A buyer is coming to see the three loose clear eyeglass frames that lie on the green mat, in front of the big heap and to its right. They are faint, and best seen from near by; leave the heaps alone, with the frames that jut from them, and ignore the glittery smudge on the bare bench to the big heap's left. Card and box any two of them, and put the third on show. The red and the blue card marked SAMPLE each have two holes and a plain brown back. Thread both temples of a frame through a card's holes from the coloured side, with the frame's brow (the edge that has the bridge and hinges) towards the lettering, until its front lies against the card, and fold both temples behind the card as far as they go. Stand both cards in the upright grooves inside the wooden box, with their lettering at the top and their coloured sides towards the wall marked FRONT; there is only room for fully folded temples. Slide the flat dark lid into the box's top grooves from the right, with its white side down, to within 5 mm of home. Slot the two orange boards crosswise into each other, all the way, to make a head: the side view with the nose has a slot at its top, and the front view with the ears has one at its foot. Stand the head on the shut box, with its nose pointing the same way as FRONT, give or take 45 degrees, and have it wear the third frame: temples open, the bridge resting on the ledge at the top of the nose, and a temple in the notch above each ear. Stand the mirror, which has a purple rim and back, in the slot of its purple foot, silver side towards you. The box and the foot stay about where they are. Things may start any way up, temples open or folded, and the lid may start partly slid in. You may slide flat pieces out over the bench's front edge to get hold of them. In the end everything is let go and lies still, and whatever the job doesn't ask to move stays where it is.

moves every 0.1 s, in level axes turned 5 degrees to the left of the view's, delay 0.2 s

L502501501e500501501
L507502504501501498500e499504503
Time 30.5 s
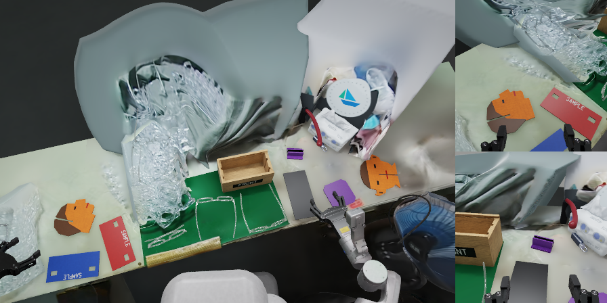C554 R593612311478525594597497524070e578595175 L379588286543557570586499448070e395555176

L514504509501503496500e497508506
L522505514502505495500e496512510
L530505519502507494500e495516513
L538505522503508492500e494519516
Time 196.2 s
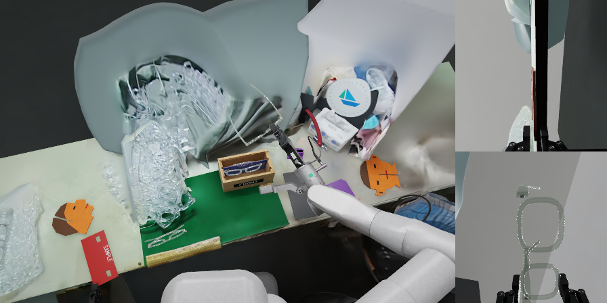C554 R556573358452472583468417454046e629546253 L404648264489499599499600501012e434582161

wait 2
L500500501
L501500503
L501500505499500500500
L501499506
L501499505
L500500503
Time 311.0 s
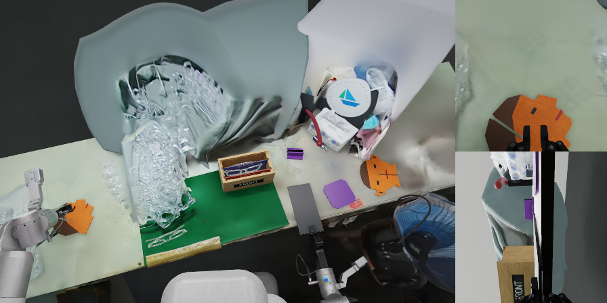C554 R589648296488500599499600500004e616582190 L380629326488586549597500524012e384569216

R516497504500483500497e515488511
R520499506500483498497e512492513
R520499506500487498497
R514498505500490498497
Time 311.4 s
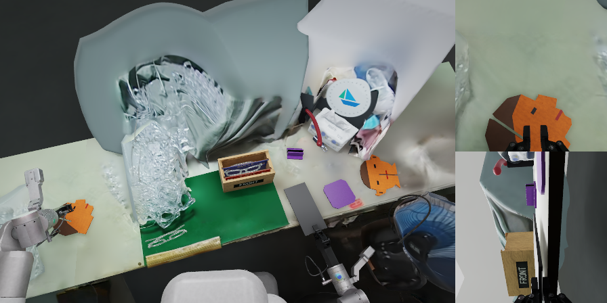C554 R593646297468500595498600499004e621579194 L380629326488586549597500524012e384569216

R511499505501491499497
R508500504501492499497
R509501505500493499497
R507500504500495500497
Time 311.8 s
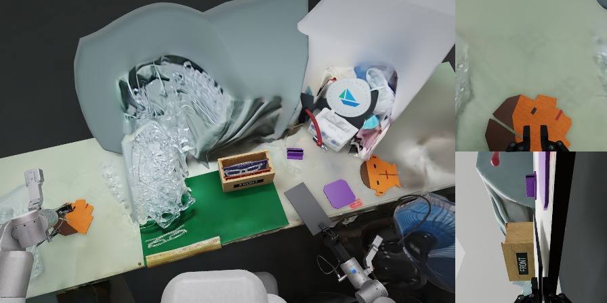C554 R597647297456500590499600499004e623578198 L380629326488586549597500524012e384569216

R505502504
R502505502
R500505501
R500502501
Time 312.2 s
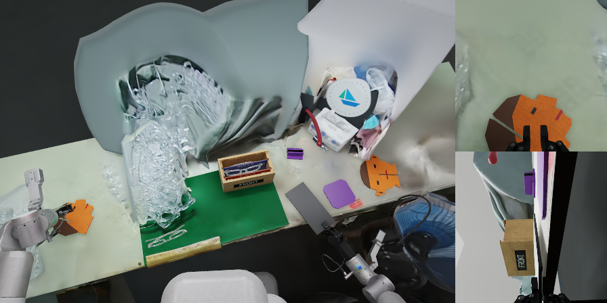C554 R599648298452500587500600499004e623579201 L380629326488586549597500524012e384569216

Re496504498
Re497503498
hold
hold
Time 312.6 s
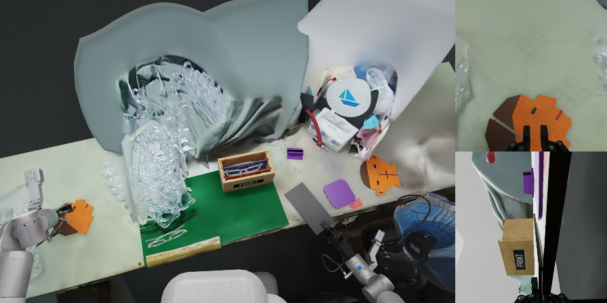C554 R599648298451500587500600500004e622580201 L380629326488586549597500524012e384569216

hold
hold
hold
hold
hold
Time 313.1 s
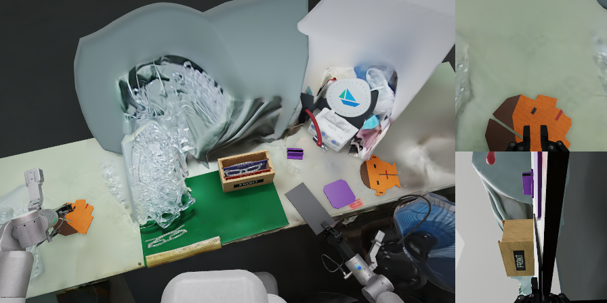C554 R599648298452500588499600499004e622580201 L380629326488586549597500524012e384569216

hold
R499501500500499500521
R499501500500499500521
R500500501500500500516
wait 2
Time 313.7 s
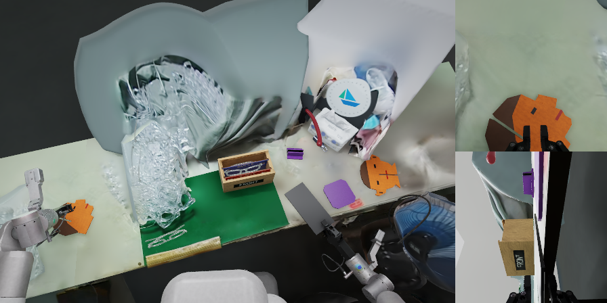C554 R599648298451500587500600500023e622580201 L380629326488586549597500524012e384569216

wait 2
R504500492
R508500485
R510502483
R507502489
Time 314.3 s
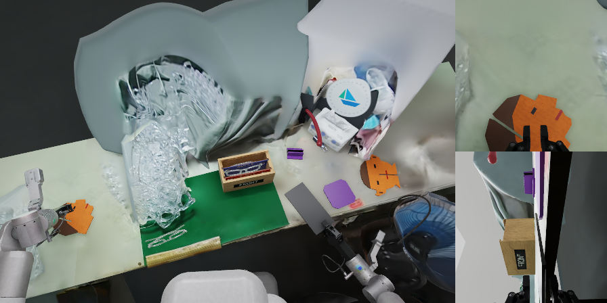C554 R600648296451499587499600500023e622580201 L380629326488586549597500524012e384569216

R505501492
R505500492
R506501491e497501493
R506501491e496502492
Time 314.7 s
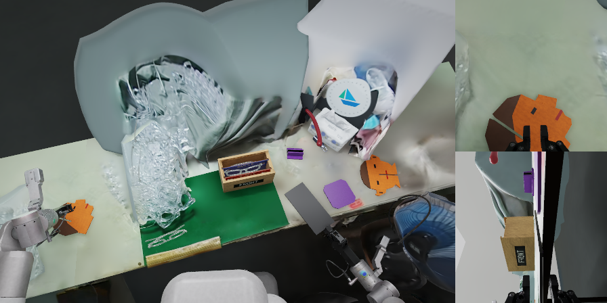C554 R602648292451500587499600500023e623579199 L380629326488586549597500524012e384569216

R506501492
R504502492
R504501492
R503501495
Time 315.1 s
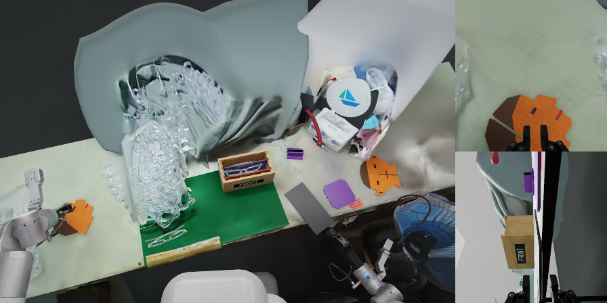C554 R604648289451500587500600500023e622578197 L380629326488586549597500524012e384569216

R502501497
hold
hold
R499503498499499499500e500500500
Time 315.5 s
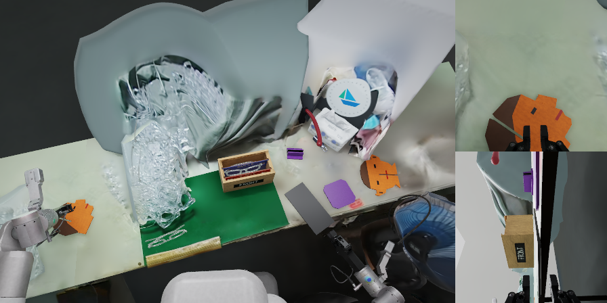C554 R605648289451500587499600500023e622578197 L380629326488586549597500524012e384569216

R493511493497497498500e499500499
R484522486493494497500e499501498
R475533477489491495500e498501496
R469541468486488493500e497501495
R465548457484485491500e497501494
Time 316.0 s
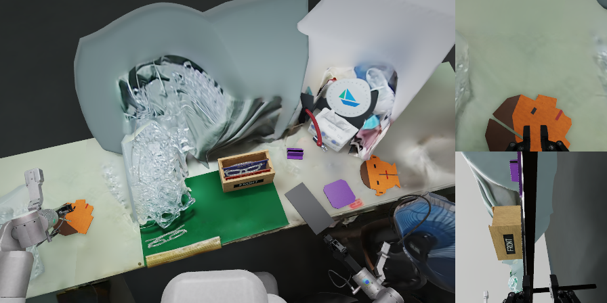C554 R599656283444511582506599491023e622579196 L380629326488586549597500524012e384569216

R463553446482483490500e496502493
R463557435480481488500e495502493
R466557424480479487500e495502492
R472556414480476485500e495502492
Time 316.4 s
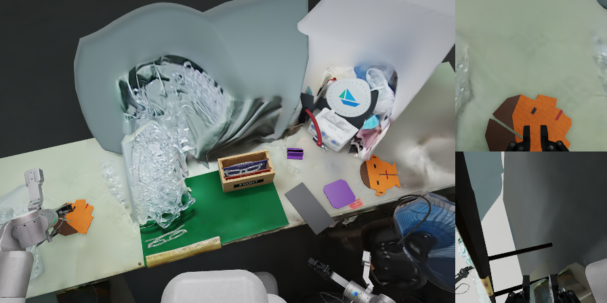C554 R584679262430540559527591470023e620579194 L380629326488586549597500524012e384569216

R479553407481475483500e494502491
R488548403482474482500e494502490
R497542400483472482500e493502490
R508536403485471481500e493502490
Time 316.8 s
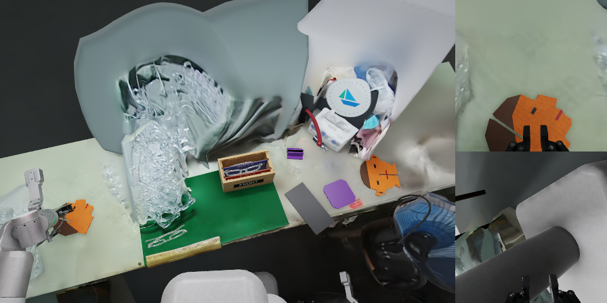C554 R576702224431570517562570464023e618580190 L380629326488586549597500524012e384569216

R518529409488470481500e493501490
R525522417490469481500e493501490
R531517428492470482500e493501490
R533512441495470483500e493501491
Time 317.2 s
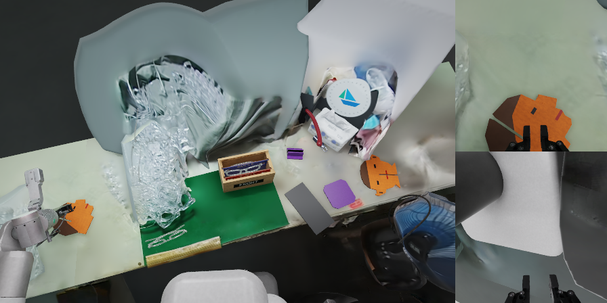C554 R585715186458587476591541489023e616580187 L380629326488586549597500524012e384569216

R536508453497470484500e494500491
R533504465499472486500e494499491
R531502477502474487500e494499491
R526500486503475489500e495499491
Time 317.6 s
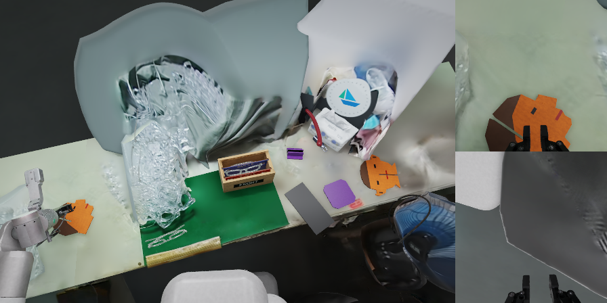C554 R604719167500593462593515535023e613580183 L380629326488586549597500524012e384569216

R521498493503477491500e495499492
R516498499504480492500e495499493
R511497502504483494500e496499494
R506497503503487496500e497499496
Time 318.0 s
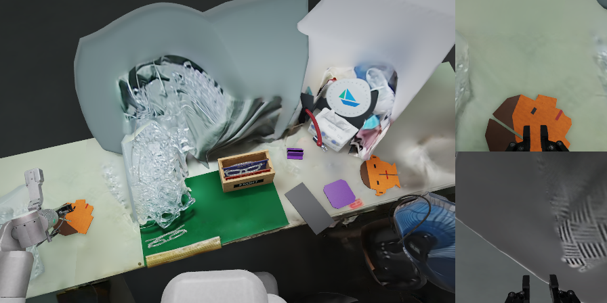C554 R613719166522593470579501561023e612580181 L380629326488586549597500524012e384569216

R504498503502491497500e498500497
R501499501501495498500e498500498
Re499500499
R498500498
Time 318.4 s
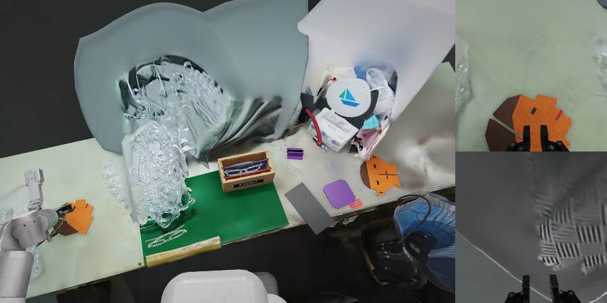C554 R616718168531593478569494572023e611580179 L380629326488586549597500524012e384569216

hold
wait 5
R499501506502499500500e499501500
R496503525507495498500e496503499
R491505553513491496500e492508499
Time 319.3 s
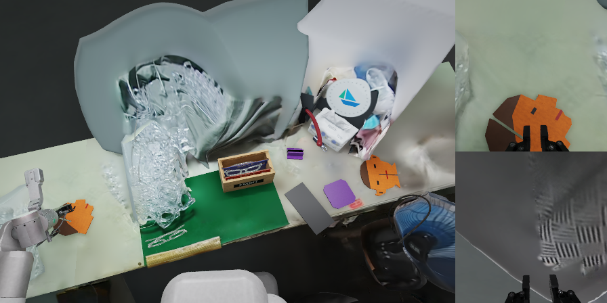C554 R615719169532593481567492573023e609581179 L380629326488586549597500524012e384569216

R484503580520489494500e487512499
R480496605527487492500e484514499
R474483620532486491500e481516499
R471465630536487489500e479517500
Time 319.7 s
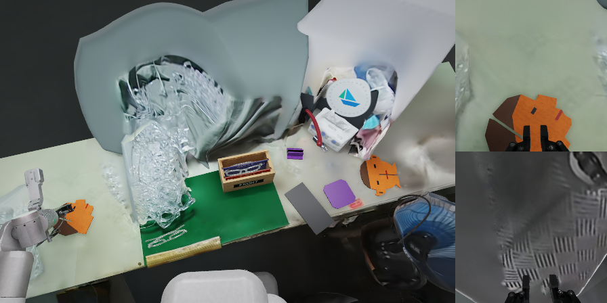C554 R612718197542590510553467578023e606584178 L380629326488586549597500524012e384569216

R470445632538488487500e477518501
R470426626539489486500e477517502
R471412613540492485500e477516503
R473405592538494485500e478515504
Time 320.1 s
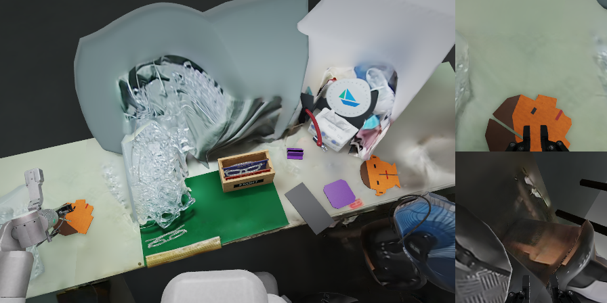C554 R599691256550554567523416550023e596591179 L380629326488586549597500524012e384569216

R476407572534496487500e480513504
R481417551529498489500e483510504
R486435533522499491500e487508503
R492461518513500495500e492505502
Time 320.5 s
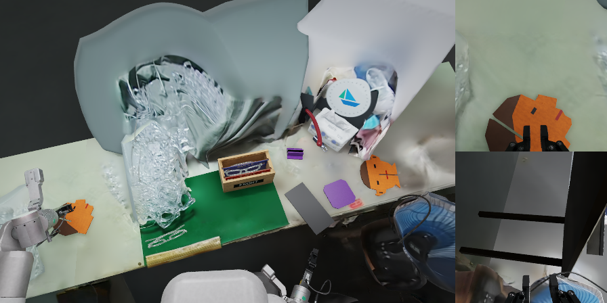C554 R591658281552512585505401511023e590595179 L380629326488586549597500524012e384569216

R498485507505500498500e497502501
R500496503
hold
hold
